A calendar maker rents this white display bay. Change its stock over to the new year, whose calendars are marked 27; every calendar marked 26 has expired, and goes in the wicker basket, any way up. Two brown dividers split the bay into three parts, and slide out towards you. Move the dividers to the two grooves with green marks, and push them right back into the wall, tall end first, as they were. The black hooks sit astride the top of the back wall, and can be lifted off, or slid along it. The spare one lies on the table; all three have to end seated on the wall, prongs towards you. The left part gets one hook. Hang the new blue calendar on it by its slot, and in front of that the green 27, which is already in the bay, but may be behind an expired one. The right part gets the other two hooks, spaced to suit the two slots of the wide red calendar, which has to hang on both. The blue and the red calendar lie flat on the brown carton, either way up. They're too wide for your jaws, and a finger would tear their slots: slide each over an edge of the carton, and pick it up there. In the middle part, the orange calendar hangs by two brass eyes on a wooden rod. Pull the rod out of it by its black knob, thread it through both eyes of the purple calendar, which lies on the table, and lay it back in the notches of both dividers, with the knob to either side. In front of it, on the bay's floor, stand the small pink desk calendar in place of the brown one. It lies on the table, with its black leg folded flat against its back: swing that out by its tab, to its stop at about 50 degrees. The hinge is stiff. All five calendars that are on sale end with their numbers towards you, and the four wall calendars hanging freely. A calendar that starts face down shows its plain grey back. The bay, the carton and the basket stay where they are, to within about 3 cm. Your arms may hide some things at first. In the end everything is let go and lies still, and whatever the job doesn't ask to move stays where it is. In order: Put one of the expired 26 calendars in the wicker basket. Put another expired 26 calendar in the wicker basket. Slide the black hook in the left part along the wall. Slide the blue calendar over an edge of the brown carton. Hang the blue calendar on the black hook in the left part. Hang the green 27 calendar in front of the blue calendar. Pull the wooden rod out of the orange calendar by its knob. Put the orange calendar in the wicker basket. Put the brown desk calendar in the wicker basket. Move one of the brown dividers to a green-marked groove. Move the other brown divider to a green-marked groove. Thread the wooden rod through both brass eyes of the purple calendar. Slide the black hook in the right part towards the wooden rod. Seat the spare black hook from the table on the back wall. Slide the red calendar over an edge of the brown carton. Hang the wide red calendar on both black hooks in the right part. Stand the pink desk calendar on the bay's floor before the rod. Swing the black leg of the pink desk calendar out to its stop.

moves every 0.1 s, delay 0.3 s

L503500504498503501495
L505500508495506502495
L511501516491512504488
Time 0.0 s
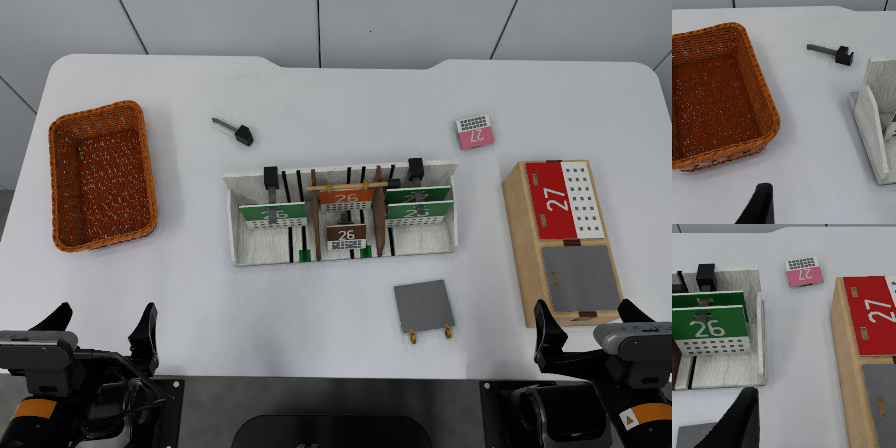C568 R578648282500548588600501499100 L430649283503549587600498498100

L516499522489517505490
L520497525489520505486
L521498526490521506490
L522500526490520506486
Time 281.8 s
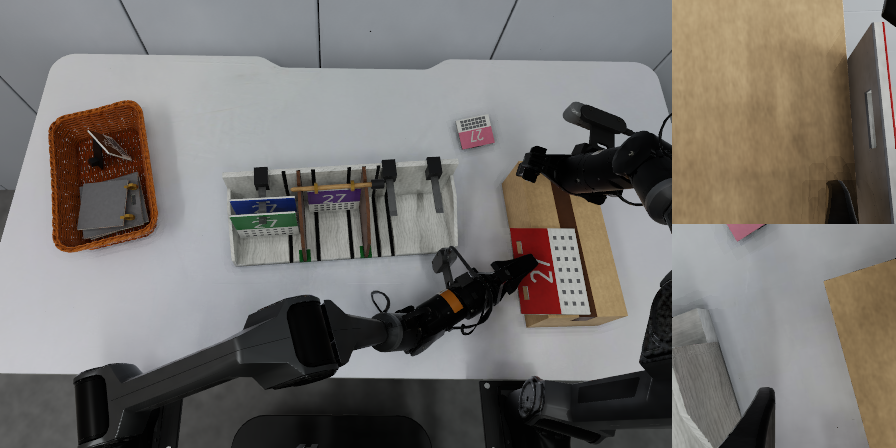C568 R590682345489591540595521478090 L582693309588499548499400500035

R492511540512488495505 L501501498500500501489
R493511540512489495500 L501501499500500501495
R494513541512489494500 L501501499
R495515541512490493500
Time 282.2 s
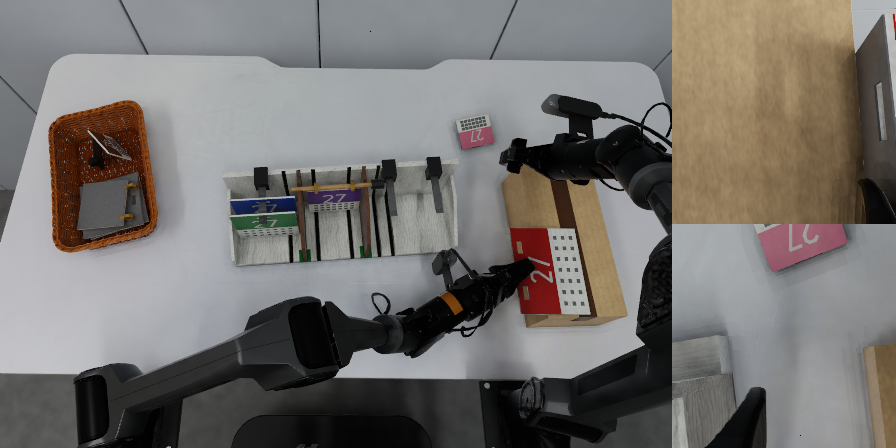C568 R586687357485587547598520495096 L582694308588499548499400500016

R496516540511490492500
R494521534509492492500 L500500500500500500483
R492522527507494492500 L500499500500500500483
R492521521506495493500
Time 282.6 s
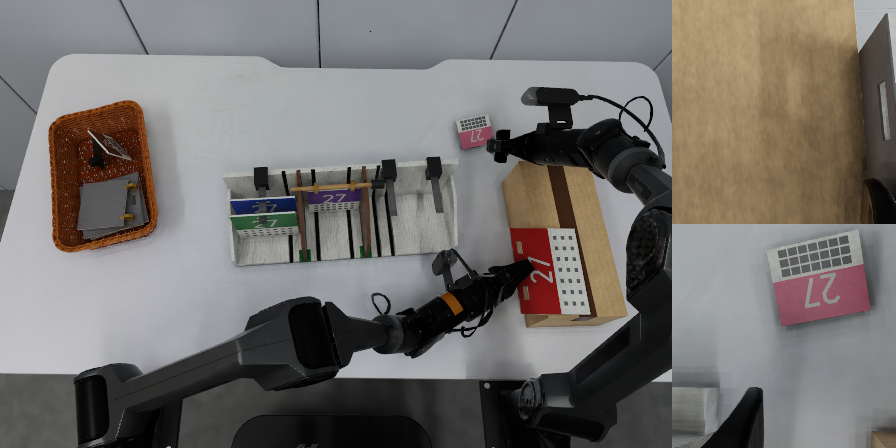C568 R585694369483582555599513510097 L582694308588500548500400500016

R493517517505496494500
R496512514504498495500
R496509510502499496500
R496508507501500497500
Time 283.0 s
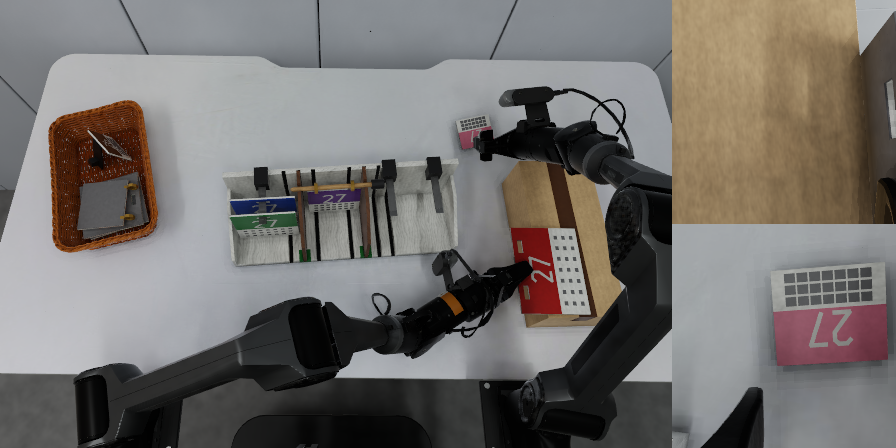C568 R582702376484580558598506518097 L582694308588500548500400500004

R496507505
R497506503501500498500
R497505503
R497505503501500498500
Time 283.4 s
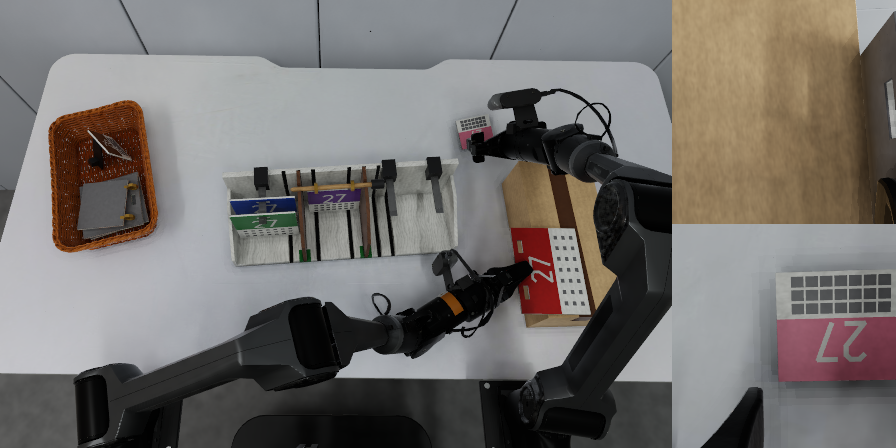C568 R580706378486580558598503520097 L582694308588500548500400500004

R497506503501500498500
R498504502
R499501502
R500498502
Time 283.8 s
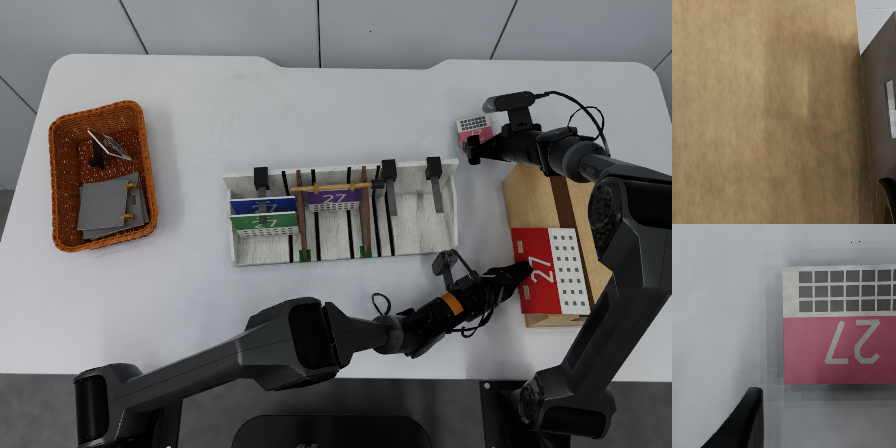C568 R579709378486580558598502521097 L582694308588500548500400500004

R500498501
hold
R500498501
hold
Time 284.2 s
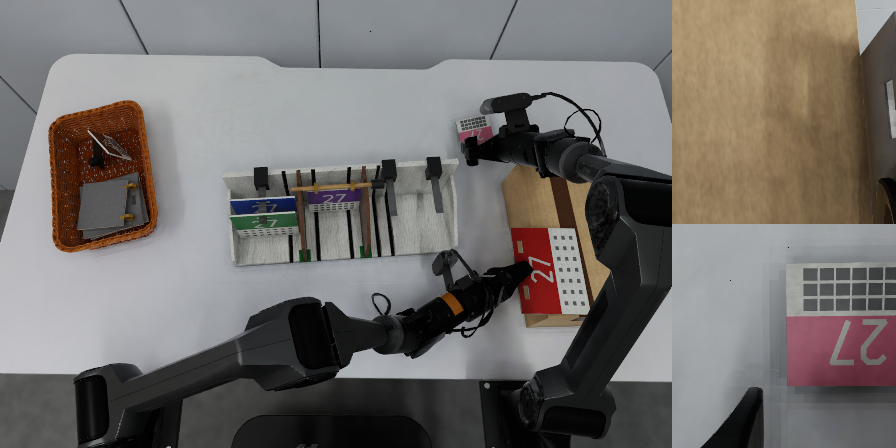C568 R579710378486580558598501521097 L582694308588500548500400500004

hold
hold
hold
hold
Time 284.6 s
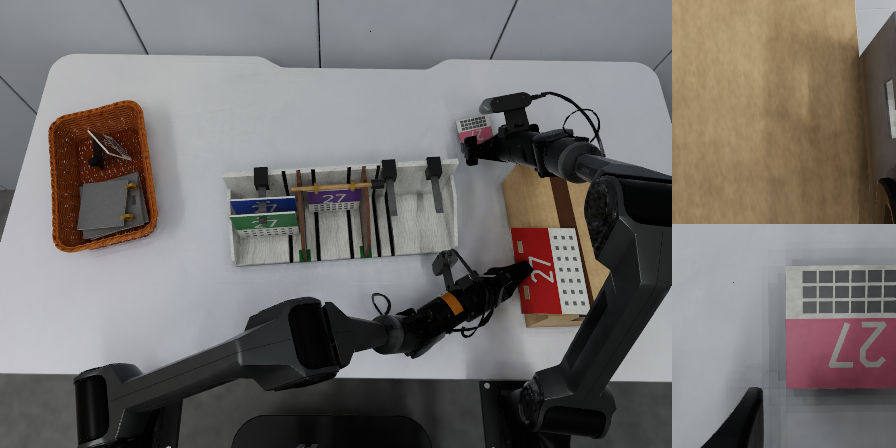C568 R579709379487580558598500521097 L582694308588500548500400500004

L496495500
L493490500
L488481501
L483475502501500501496
L482473511504500507496
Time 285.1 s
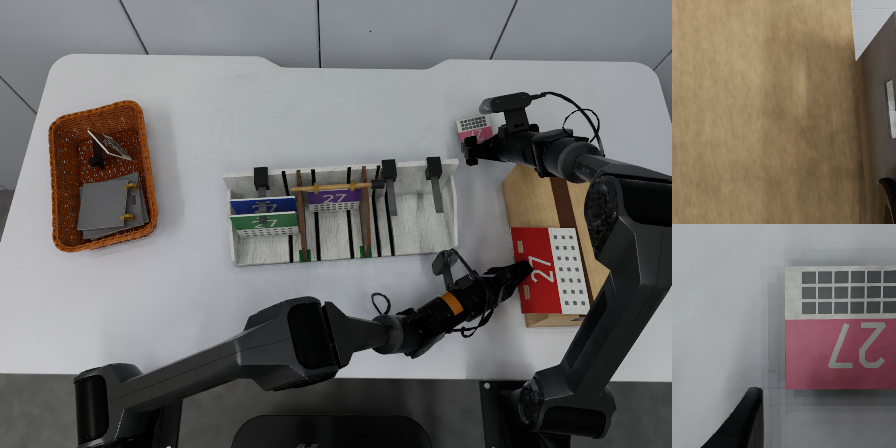C568 R579709379487580559598500521097 L581693308588501548501400500004

L482474519507501513496
L480479524509502519496
L478485525510503522496
L475491521511503524496
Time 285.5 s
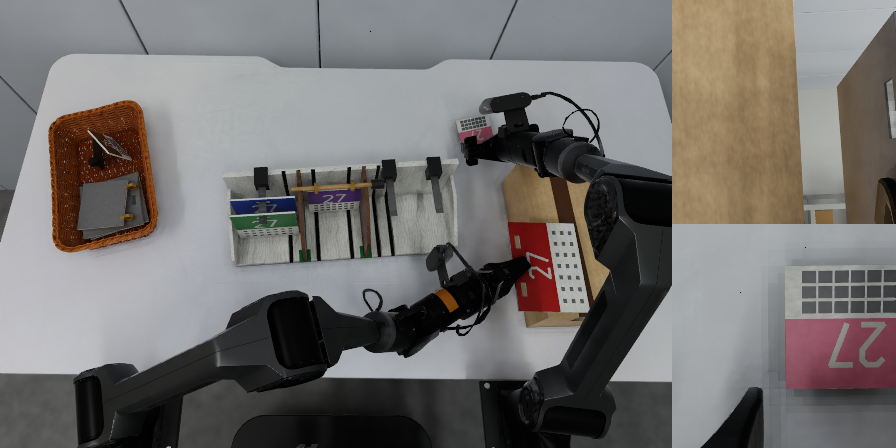C568 R579710379487580558598500521097 L577683309588504548506400498004

L473494518512504524496
L470497515512504524496
L470499513512505524496
L469501510512506524496
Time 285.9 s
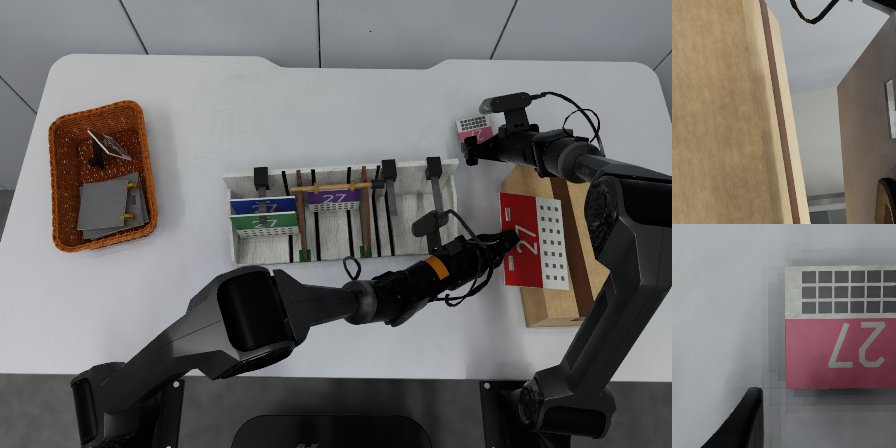C568 R579709379487580559598500521097 L569676318586519547528405486004

L469503508512506524496
L470505504512507524496
L472507502512508523496
L474509500511509523496
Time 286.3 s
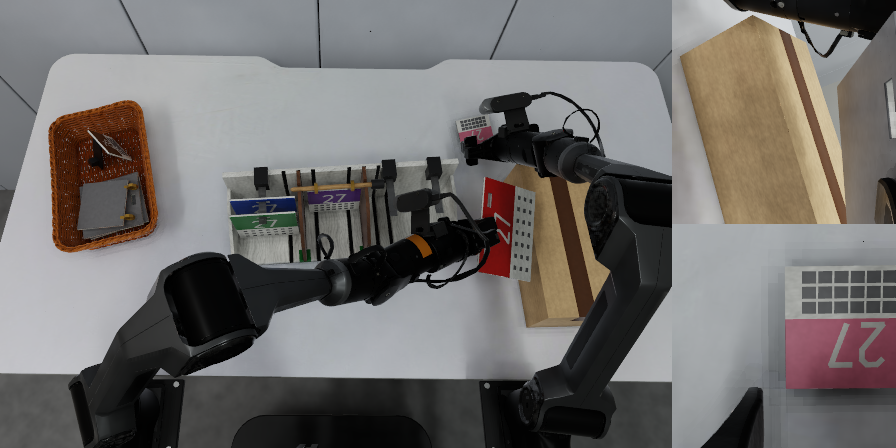C568 R579709379487580559598500521097 L560673321583533546549418472004

L476510498510510522496
L480511495509511522496
L482512493508512521496
L486512490507514521496
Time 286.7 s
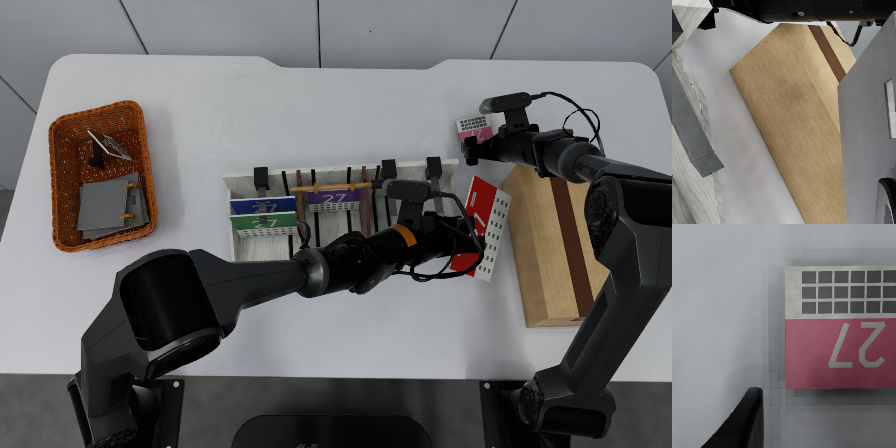C568 R579709379487580559598500521097 L552673320578546543563436455004

L489511488506514520496
L492508487506516519496
L495505487507517517496
L497503486507519516496
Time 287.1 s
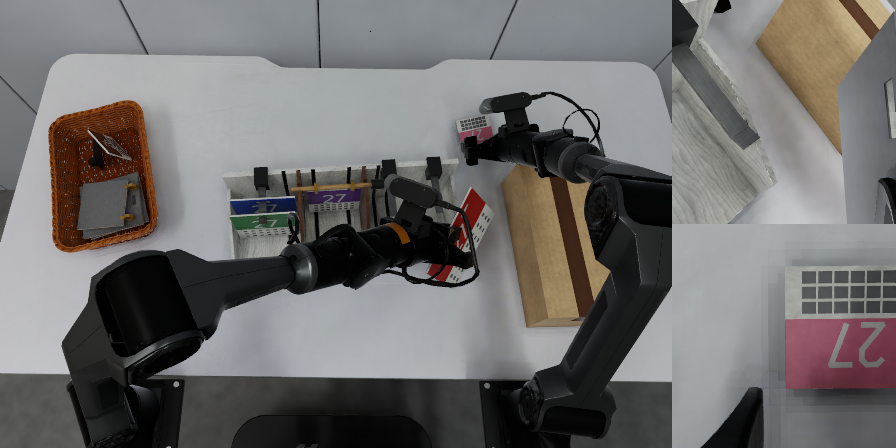C568 R579709379487580559598500521097 L547676316572560535567455441004

L499503485507520515496
L501502484506520514496
L502502483505520513496
L502503484505520512496
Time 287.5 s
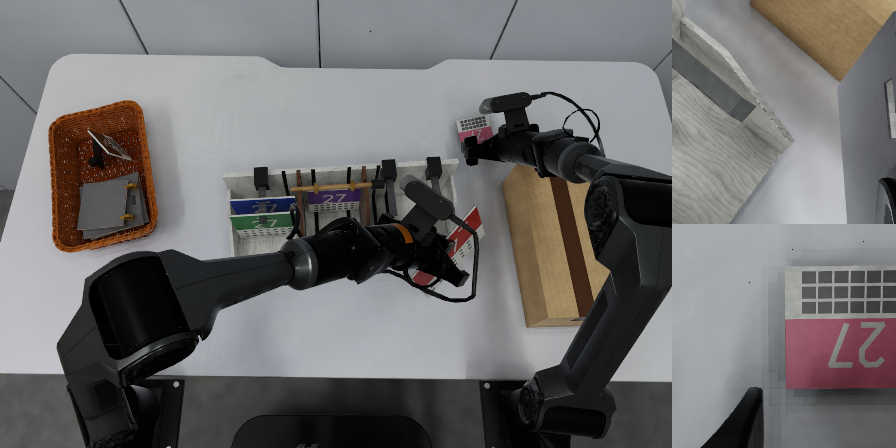C568 R579709379487580559598500521097 L545678312566570526559473424004

L502506485505521512496
L501508489506521512496
L500508493507521512496
L498509500509520512496
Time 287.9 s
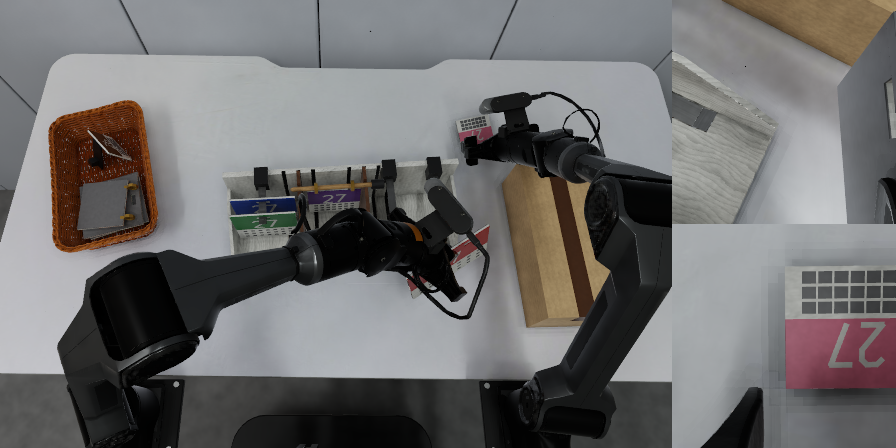C568 R579709379487580559598500521097 L546676308562577517543486411004

L496509507510520512496
L492510518512517512496
L489511525512514511496
L490510522508509508496
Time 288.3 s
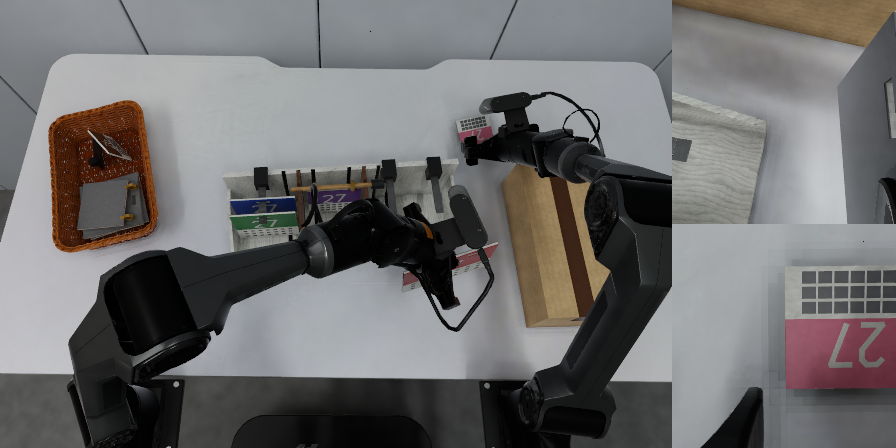C568 R579709379487580559598500521097 L547677306557582511521498402004

L490509520505505505496
L491508518502502504496
L492508517501501503496
L493508515
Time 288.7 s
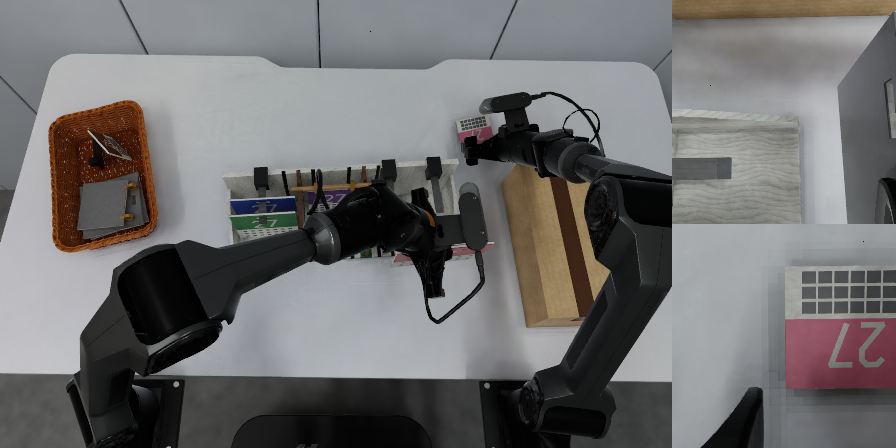C568 R579709379487580559598500521097 L544678312552584513507511401004

L494508513500500502496
L495507511
L495506511
L495506511
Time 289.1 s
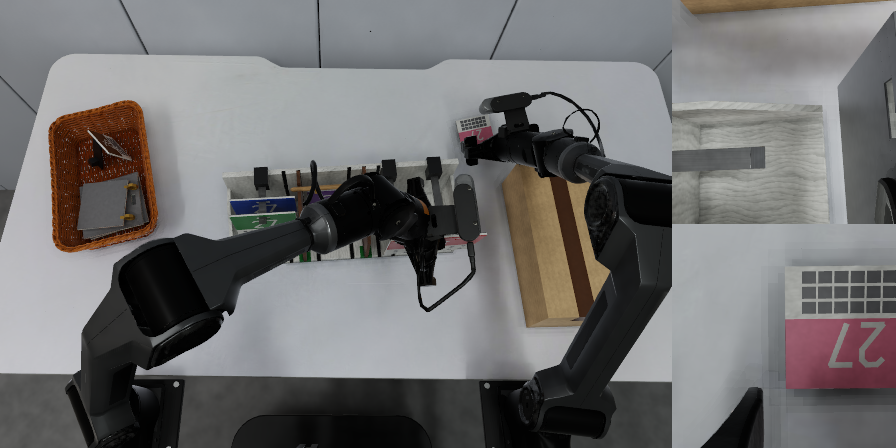C568 R579709379487580559598500521097 L542679316551585514505514401004

L496506509
L497506506
L498506504
L498506502
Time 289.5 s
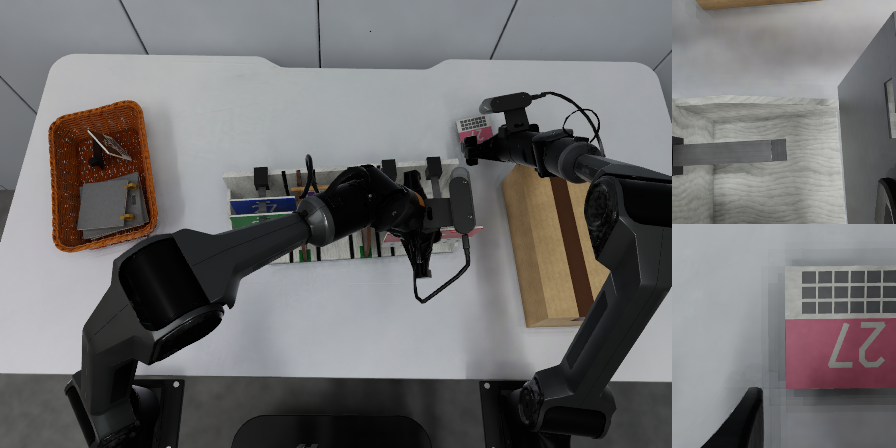C568 R579709379487580559598500521097 L541679319551585515505514401004

L499506502
L498506502
L498506502
L499505502
L499503501
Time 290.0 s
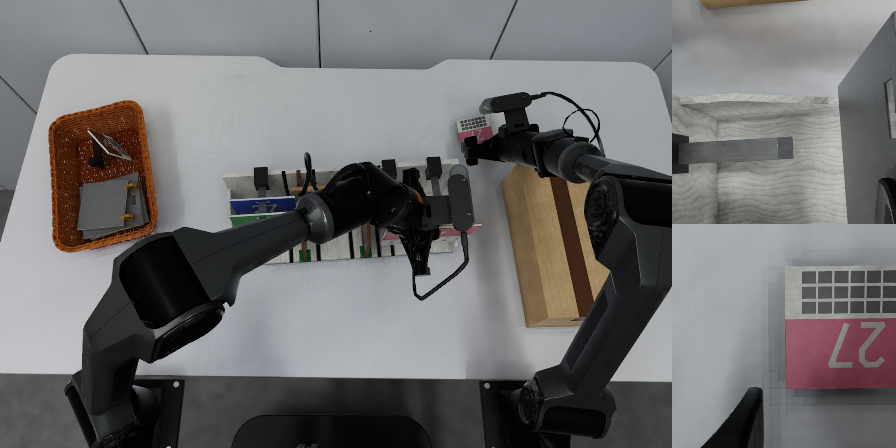C568 R579709379487580559598500521097 L541679320551585515505514401004

hold
hold
hold
L499500502
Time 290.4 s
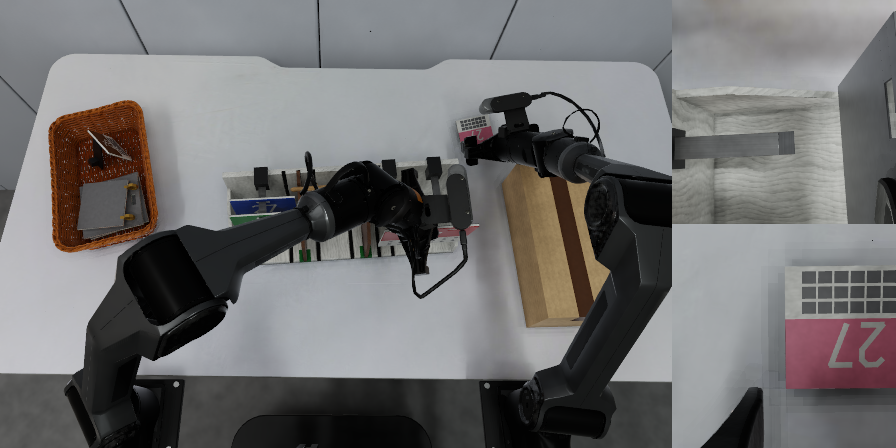C568 R579709379487580559598500521097 L541680320550585514506513401004

L498500503
L496501506
L495501508
L494501510
L494501510501500501496
L495501508
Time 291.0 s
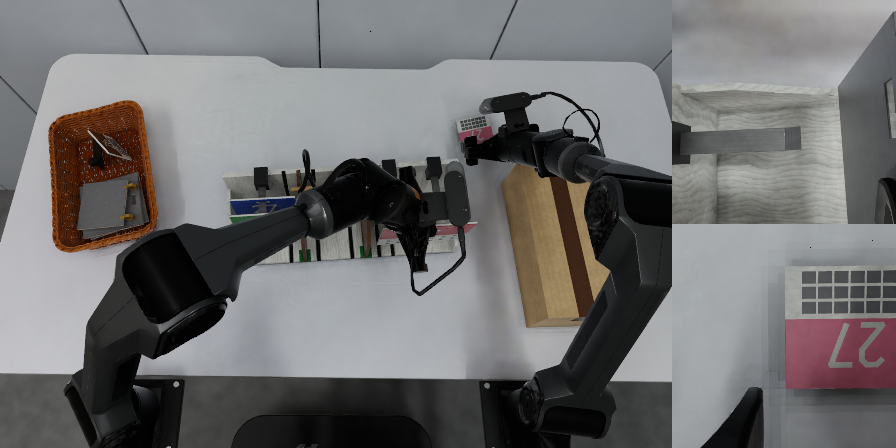C568 R579709379487580559598500521097 L540680322550585514506512401004

L496501506
L498501503
hold
L500502501
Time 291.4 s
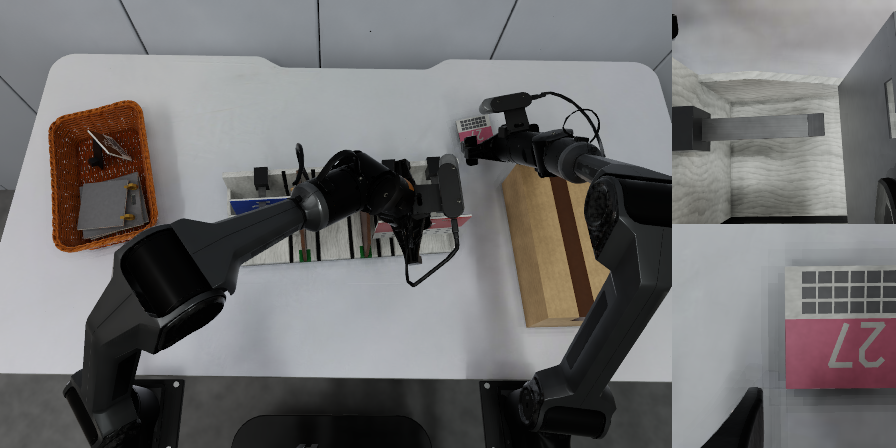C568 R579709379487580559598500521097 L538681324550586514507513401004

L500505501499500500496
L500509501498500499496
L500512502496500499496
L500515504495500499496
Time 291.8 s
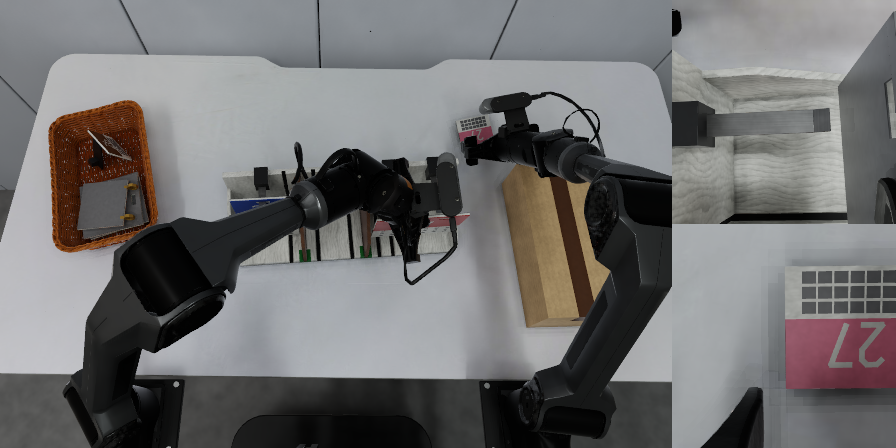C568 R579709379487580559598500521097 L538681325549586514506513401005

L500515505495500500496
L501512504495501500496
L501507502497501500496
L501505502497501499496
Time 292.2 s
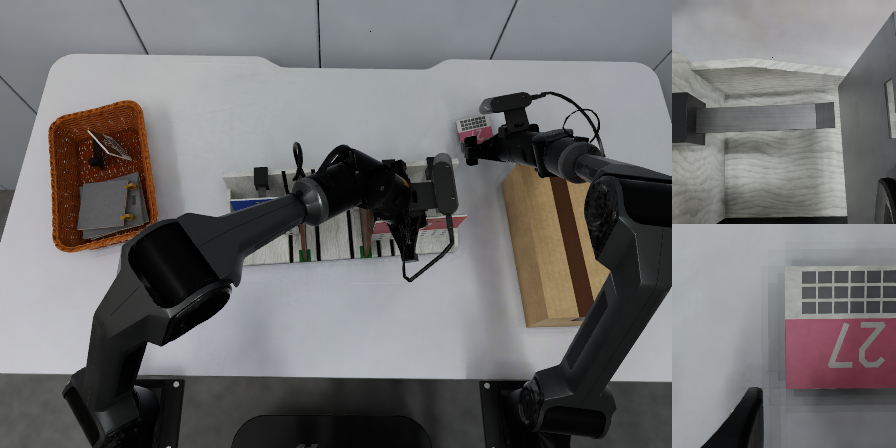C568 R579709379487580559598500521097 L538686326550586510507507400005

L501505502
L501507503497500500496
L500505502
L500505502497500500496
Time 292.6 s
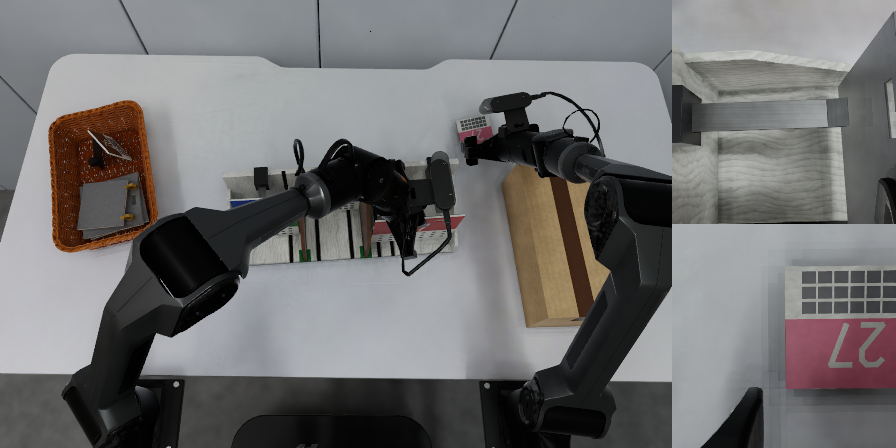C568 R579709379487580559598500521097 L538688327551586506506503400005

L500504502
L500503501
hold
hold
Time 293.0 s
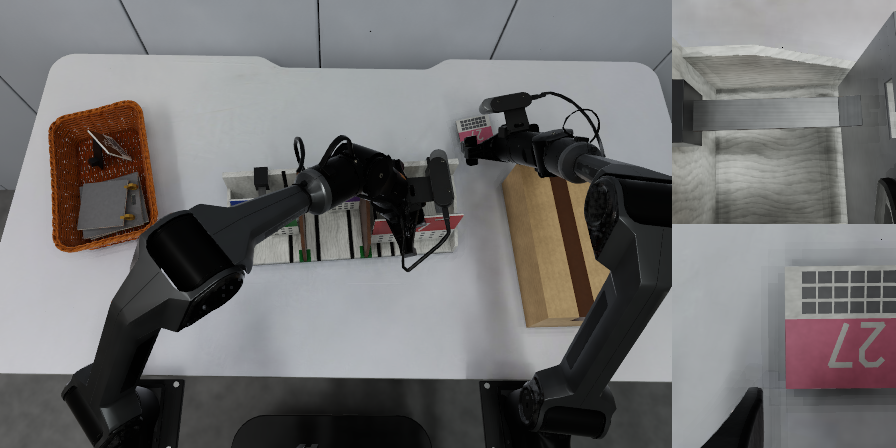C568 R579709379487580559598500521097 L538690328550586504507501400005

hold
L500500500
L500501501
L500501502500501501496
L500502504
L500502504
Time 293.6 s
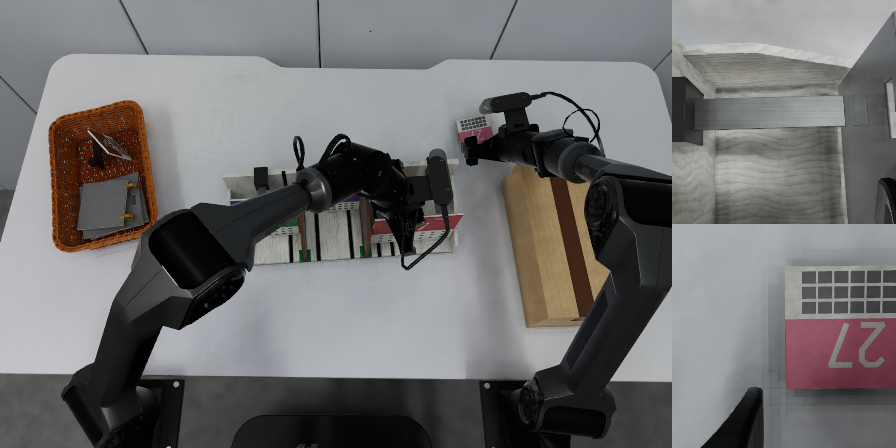C568 R579709379487580559598500521097 L538690328551586503506500400005

L499502505
L498501505
L498501506
L498501508
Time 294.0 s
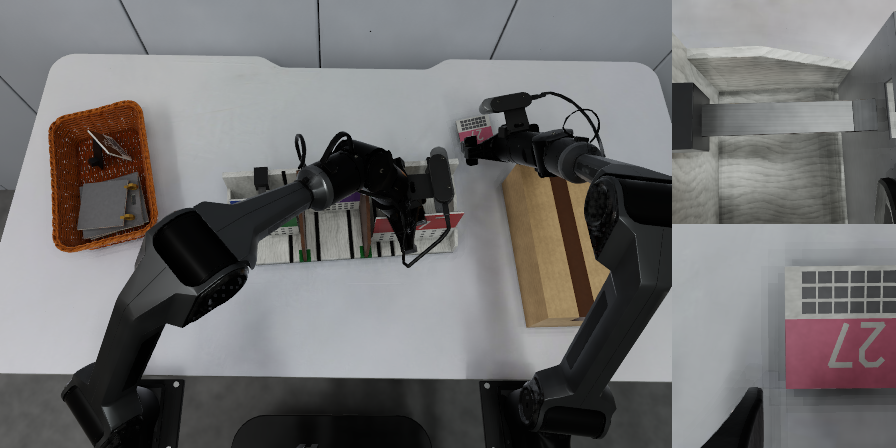C568 R579709379487580559598500521097 L539691329550586503506500400005

L498502509
L498503509
L498503509
L498502506
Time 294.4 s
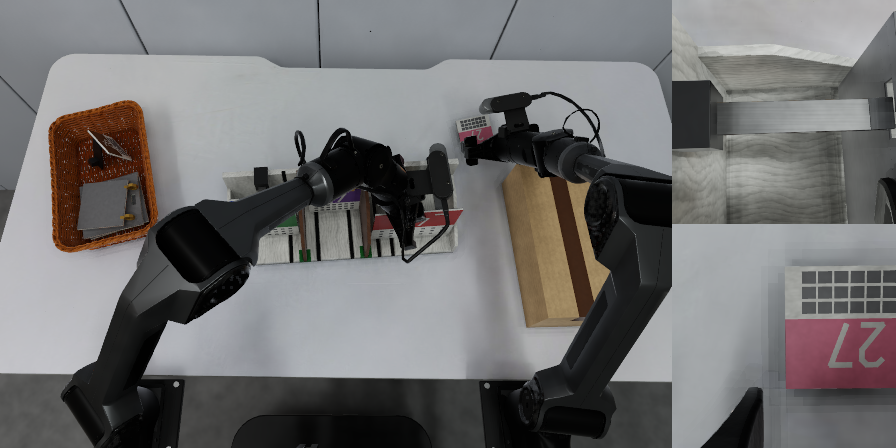C568 R579709379487580559598500521097 L539691331551586503506500400005

L498502506
L498502507
L499502507
L499502506
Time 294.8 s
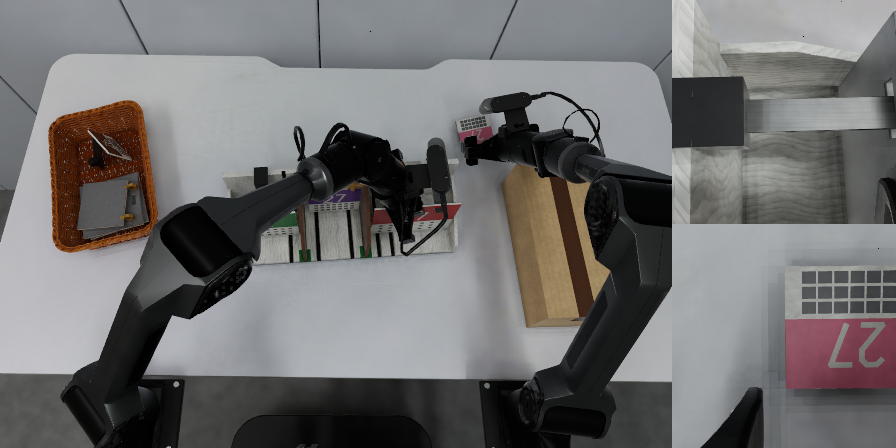C568 R579709379487580559598500521097 L538692334551586503506500400005

L499501503
L499501502
L499500501
hold
